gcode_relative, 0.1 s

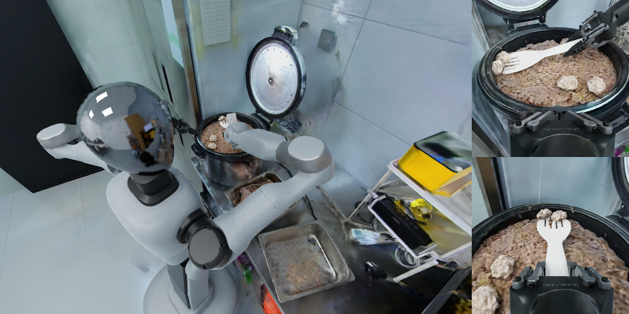R 506 211 295, 50 60 -63, 80 -59 7, 34. L 386 342 289, 62 -50 -61, -63 -78 -1, 0. Camera -105 -402 1019, 50 47 -73, 68 -73 0

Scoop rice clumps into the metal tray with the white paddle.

T1 G91 G1 X-1.2 Y-1.0 Z1.9 A2.0 B-0.3 C0.0 S0.0
T2 G91 G1 X0.4 Y0.4 Z0.0
